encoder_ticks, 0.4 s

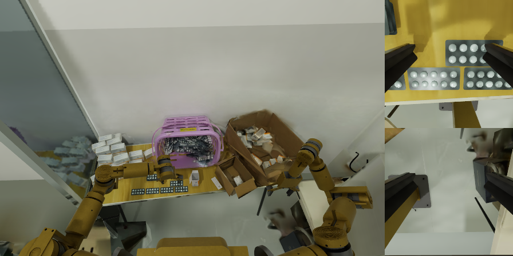R joints -55 33 89 -114 75 136 46, 358 -466 134, -2 0 -100, -1 -100 0, 91. L joints 5 85 17 -64 -84 72 -80, 503 137 10, 15 0 -99, 4 -100 0, 89. Camera -84 -6 1234, 65 0 -76, -1 -100 -1
1427,2429,3057,749,2905,3595,2569,91,2101,3016,2240,1314,1094,2865,1136,89

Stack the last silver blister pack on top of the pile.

1427,2429,3057,749,2905,3595,2569,91,2102,3038,2240,1339,1091,2860,1137,91
